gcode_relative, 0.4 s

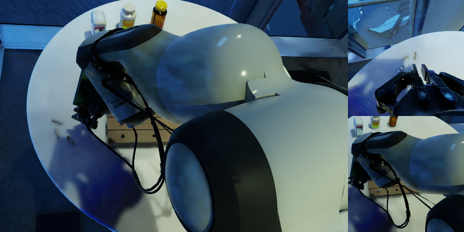R 531 255 80, 8 59 -80, 99 -14 0, 18. Camera 105 192 850, 48 -22 -85, -6 -98 21

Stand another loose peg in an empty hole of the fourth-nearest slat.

G91 G1 X1.3 Y8.7 Z-19.9 A3.9 B-0.8 C-4.4 S17.9
